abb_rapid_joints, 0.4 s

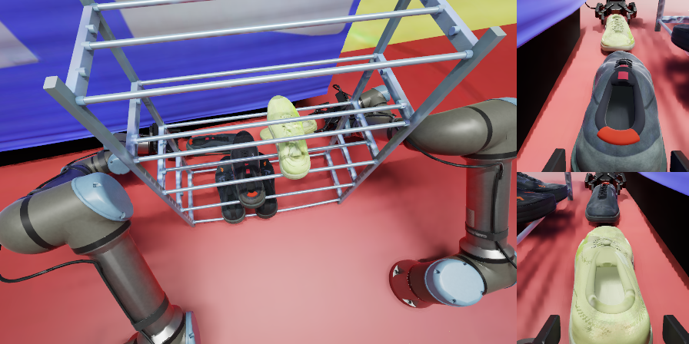R joints -87 -141 -89 -34 155 -82, 692 -312 35, 3 91 -41, 100 -3 0, 87. L joints -79 -138 -84 -70 27 115, 710 215 29, -1 -92 -40, -100 1 0, 87. Camera 110 68 928, 42 -10 -90, -23 -97 0
T_ROB_R: MoveAbsJ [-87.4,-140.7,-88.7,-33.8,154.7,-82.1], vmax, fine, tool0;
T_ROB_R: g_MoveTo 87.1;
T_ROB_L: MoveAbsJ [-78.6,-138.3,-84.4,-69.5,27.3,114.9], vmax, fine, tool0;
T_ROB_L: g_MoveTo 87.0;

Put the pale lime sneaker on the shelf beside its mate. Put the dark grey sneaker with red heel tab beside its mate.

T_ROB_R: MoveAbsJ [-84.2,-142.5,-86.9,-33.9,154.7,-82.1], vmax, fine, tool0;
T_ROB_L: MoveAbsJ [-81.8,-140.3,-82.5,-68.7,27.1,113.8], vmax, fine, tool0;
